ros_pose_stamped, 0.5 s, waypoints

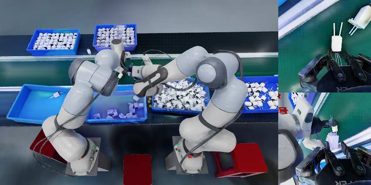R 499 43 171, 49 56 -67, -42 -52 -74, 38. L 618 119 19, 0 0 -100, 48 88 0, 36. Camera -187 -21 1097, 49 0 -87, -2 -100 -1
right_pose: {position: {x: 0.4986, y: 0.0433, z: 0.1715}, orientation: {x: -0.859, y: 0.312, z: -0.148, w: 0.379}}
right_gripper: {position: 0.0382}
left_pose: {position: {x: 0.6175, y: 0.1185, z: 0.0185}, orientation: {x: 0.248, y: 0.969, z: 0.001, w: 0.001}}
left_gripper: {position: 0.0361}

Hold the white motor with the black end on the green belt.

right_pose: {position: {x: 0.4986, y: 0.0431, z: 0.1717}, orientation: {x: -0.858, y: 0.312, z: -0.148, w: 0.379}}
right_gripper: {position: 0.0004}
left_pose: {position: {x: 0.6200, y: 0.1187, z: 0.0176}, orientation: {x: 0.249, y: 0.968, z: 0.001, w: 0.000}}
left_gripper: {position: 0.0355}
